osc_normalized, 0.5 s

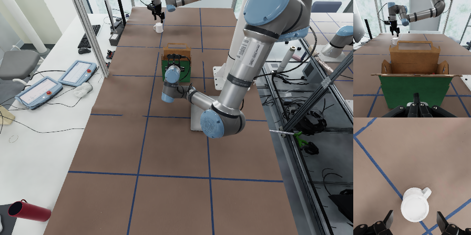R 623 -699 95, 0 1 -100, 76 -65 0, 88. L 426 112 195, -2 -85 -53, -100 2 0, 0. Camera 378 1109 1013, 2 -58 -82, -100 -4 -1

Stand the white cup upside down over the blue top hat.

[-0.002, -0.002, -0.026, 0.000, 0.000, 0.000, -0.99, 0.000, 0.000, 0.000, 0.000, 0.000, 0.000, 1.00]
